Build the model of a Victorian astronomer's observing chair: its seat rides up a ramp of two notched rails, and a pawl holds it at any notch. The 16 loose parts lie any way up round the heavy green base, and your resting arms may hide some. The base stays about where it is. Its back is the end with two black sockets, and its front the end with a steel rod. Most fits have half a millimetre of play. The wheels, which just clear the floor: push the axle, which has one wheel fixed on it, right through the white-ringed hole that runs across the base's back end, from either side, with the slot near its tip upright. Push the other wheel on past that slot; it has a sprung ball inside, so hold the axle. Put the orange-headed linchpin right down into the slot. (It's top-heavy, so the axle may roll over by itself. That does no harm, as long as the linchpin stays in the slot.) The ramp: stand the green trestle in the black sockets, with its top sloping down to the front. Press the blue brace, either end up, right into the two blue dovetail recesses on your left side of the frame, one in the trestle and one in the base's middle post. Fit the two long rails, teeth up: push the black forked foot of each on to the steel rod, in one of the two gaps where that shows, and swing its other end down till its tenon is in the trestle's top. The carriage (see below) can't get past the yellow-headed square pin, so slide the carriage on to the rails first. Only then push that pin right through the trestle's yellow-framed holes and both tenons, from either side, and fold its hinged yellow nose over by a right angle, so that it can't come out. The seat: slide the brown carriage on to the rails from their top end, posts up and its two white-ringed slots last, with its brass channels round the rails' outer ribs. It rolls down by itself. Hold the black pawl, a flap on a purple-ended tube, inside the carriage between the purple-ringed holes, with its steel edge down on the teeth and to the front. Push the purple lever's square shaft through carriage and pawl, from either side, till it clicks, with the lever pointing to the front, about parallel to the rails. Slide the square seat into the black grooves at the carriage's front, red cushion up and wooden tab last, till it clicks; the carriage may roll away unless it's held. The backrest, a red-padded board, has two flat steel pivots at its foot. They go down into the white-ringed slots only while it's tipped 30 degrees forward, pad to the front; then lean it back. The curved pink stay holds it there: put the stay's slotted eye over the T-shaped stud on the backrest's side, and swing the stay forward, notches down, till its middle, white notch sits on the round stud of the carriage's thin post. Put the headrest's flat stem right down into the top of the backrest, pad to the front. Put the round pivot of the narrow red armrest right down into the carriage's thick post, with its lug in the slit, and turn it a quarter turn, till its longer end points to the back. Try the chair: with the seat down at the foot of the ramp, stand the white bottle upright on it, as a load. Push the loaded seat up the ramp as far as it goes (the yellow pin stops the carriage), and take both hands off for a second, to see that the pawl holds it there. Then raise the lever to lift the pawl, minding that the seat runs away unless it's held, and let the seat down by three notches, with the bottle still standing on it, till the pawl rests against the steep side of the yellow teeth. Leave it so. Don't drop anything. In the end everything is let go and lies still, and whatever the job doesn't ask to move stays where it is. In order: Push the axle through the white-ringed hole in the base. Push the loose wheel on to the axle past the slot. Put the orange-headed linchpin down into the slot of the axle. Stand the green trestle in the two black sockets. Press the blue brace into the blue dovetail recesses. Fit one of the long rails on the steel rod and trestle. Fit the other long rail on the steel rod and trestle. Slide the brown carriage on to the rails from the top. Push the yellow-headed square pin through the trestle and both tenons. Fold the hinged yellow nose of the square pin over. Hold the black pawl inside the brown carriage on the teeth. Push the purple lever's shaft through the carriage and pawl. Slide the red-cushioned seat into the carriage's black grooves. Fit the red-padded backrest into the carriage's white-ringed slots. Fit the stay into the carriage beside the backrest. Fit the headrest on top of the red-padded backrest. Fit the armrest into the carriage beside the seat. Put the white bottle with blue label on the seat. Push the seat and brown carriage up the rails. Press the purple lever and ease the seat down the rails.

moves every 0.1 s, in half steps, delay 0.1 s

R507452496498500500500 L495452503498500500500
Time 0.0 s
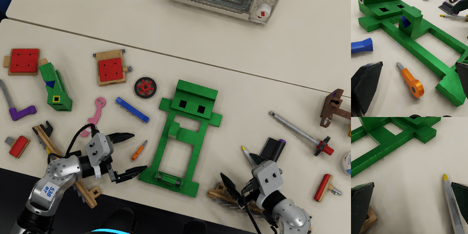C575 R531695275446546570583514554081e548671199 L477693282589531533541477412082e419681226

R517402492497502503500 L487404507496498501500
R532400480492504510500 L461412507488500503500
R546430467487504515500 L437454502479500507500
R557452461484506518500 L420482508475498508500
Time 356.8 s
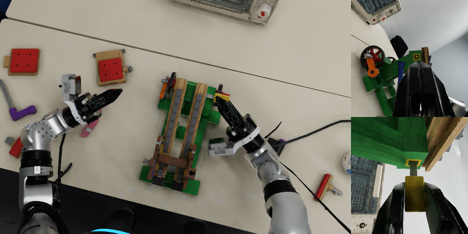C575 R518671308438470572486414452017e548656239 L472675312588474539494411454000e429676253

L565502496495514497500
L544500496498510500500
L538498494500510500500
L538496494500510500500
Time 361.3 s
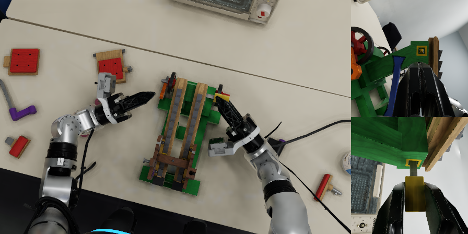C575 R518671308438470572486414452017e548656239 L486677311591475532488409461000e437676257

L525488501504506501500
L534486507505506505500
L534486505507506505500
L534492496505506503500
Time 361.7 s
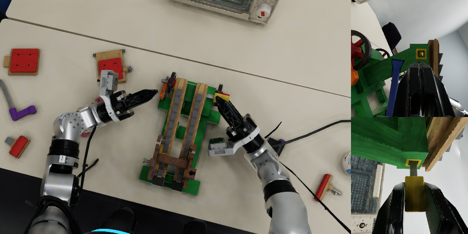C575 R518671308438470572486414452017e548656239 L489676313592475531489409460000e438675258

L533494491504506501500
L533490491504504501500
L529488491506504501500
L526488490504504499500
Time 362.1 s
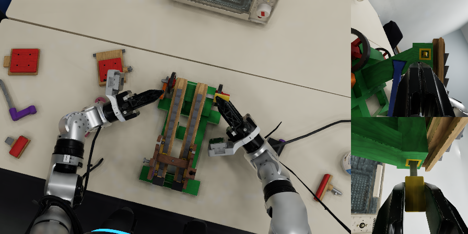C575 R518671308438470572486414452017e548656239 L492677312592477530490409460000e440676258

L527488492503504497500
L528486489505504497500
L523486493505504497500
L517484492506504499500
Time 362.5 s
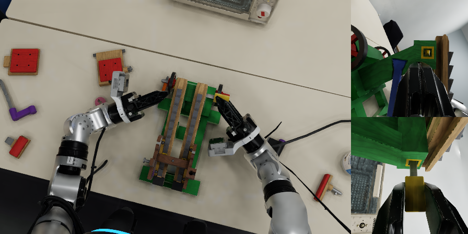C575 R518671308438470572486414452017e548656239 L494677312592476531490409460000e441676257

L513486493504506499500
L513484493504506499500
L513486493503506497500
L513484495505504497500
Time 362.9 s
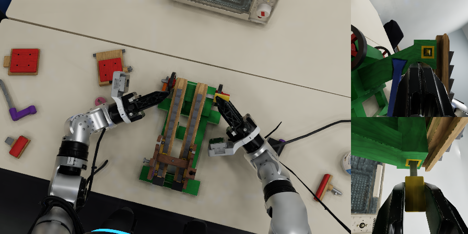C575 R518671308438470572486414452017e548656239 L494677312592477531491409460000e441677257

L513484495505504497500
L513484495505504497500
L515484493503506497500
L515484493503506497500
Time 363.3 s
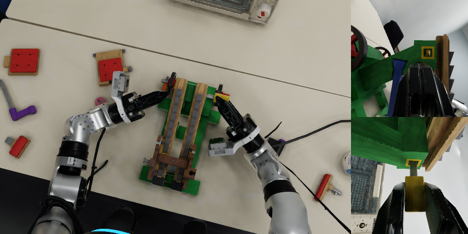C575 R518671308438470572486414452017e547656239 L494677312592477531491409460000e441677257

L515484493503506497500
L515484493505506497500
L515484495505504497500
L511488495504504499500
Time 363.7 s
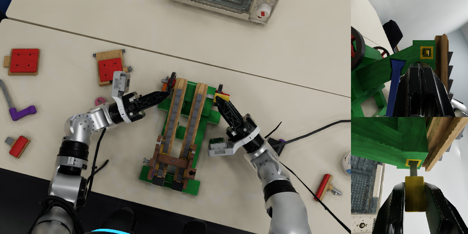C575 R518671308438470572486414452017e547656239 L495677311592476530490409460000e441677257

L509488496
L509488496
L509488496
L509488496
